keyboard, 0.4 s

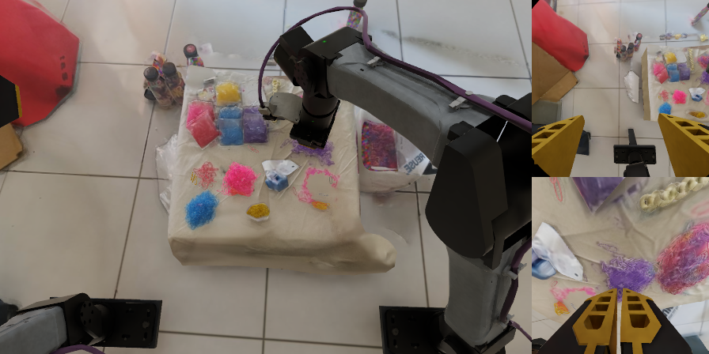R 85 574 274, 1 100 -1, 38 0 92, 3. L -350 298 194, 0 87 50, 100 2 -3, 93. Camera 610, -1 95 31, 100 1 0

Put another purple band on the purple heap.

R> z13
